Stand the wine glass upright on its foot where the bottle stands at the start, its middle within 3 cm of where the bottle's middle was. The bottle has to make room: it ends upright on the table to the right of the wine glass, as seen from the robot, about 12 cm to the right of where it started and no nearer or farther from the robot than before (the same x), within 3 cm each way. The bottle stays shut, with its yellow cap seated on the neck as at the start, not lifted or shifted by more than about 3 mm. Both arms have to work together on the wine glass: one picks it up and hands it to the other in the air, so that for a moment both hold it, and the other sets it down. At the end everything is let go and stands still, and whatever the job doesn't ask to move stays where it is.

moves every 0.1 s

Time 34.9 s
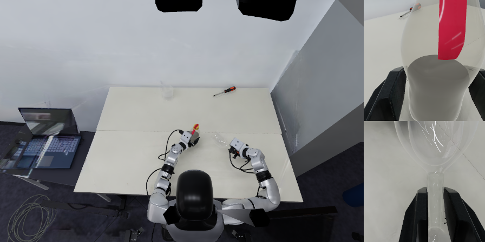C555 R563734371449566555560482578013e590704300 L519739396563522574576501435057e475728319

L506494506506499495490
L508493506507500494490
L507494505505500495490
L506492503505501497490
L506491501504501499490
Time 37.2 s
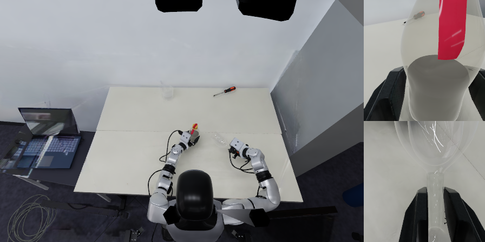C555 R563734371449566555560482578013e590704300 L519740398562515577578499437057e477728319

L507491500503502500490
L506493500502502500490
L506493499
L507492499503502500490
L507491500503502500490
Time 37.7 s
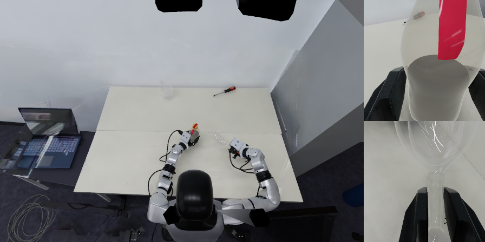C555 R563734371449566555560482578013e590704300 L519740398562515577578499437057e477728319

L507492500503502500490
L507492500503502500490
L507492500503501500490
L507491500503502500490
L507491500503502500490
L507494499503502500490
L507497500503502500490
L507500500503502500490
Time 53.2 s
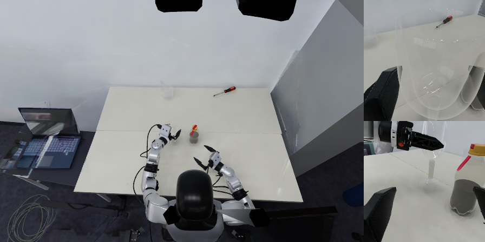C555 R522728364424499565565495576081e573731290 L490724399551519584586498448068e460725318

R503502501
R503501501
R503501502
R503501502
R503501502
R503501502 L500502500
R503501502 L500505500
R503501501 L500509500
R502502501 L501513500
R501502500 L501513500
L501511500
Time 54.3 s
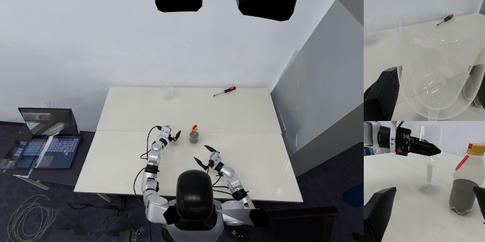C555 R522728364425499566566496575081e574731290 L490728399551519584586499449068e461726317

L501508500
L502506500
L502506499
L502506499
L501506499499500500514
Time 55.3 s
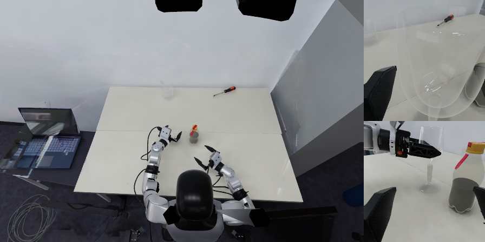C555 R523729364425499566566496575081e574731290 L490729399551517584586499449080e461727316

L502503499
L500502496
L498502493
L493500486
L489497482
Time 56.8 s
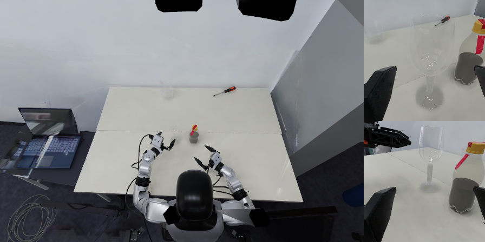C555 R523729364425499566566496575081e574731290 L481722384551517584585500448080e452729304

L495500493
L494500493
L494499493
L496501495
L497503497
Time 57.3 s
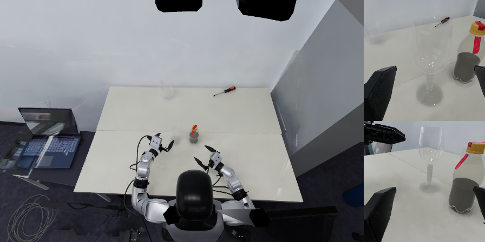C555 R523729364425499566566496575081e574731290 L480721381551517584586500448080e450729303

L498504499
L498505499
L498505499
L498505499
L498504499
L498504499
L498504500
L499503500
L499503500
L498503500
L499503500
L499503500
L499503500
L499503500
L499503500
L499503500
L499503500
L499503500
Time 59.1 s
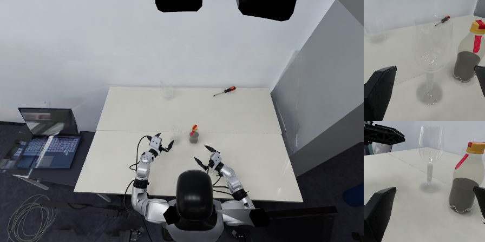C555 R523729364425499566566496575081e574731290 L480721381551518584586499448080e450729303

L499502500
hold
hold
hold
hold
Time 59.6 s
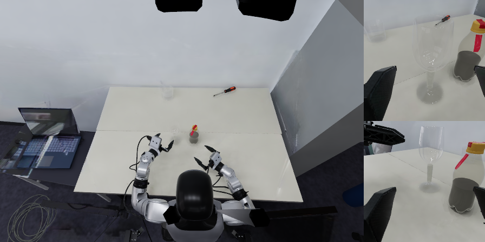C555 R523729364425499566566496575081e574731290 L479721381551518584586499449080e450729303

hold
hold
hold
hold
hold
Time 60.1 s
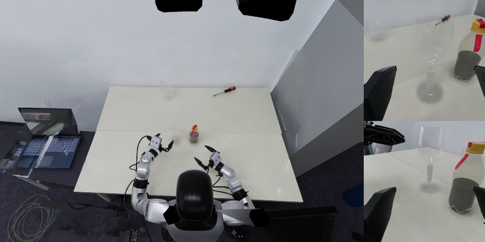C555 R523729364425499566566496575081e574731290 L479721381551518584586499449080e450729303

hold
hold
hold
hold
hold
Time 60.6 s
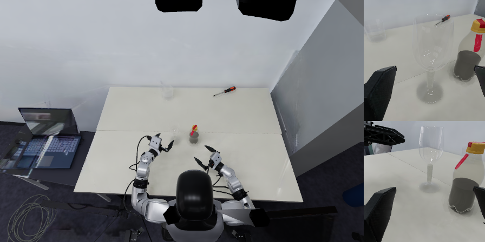C555 R523729364425499566566496575081e574731290 L479721381551518584586499449080e450729303

done
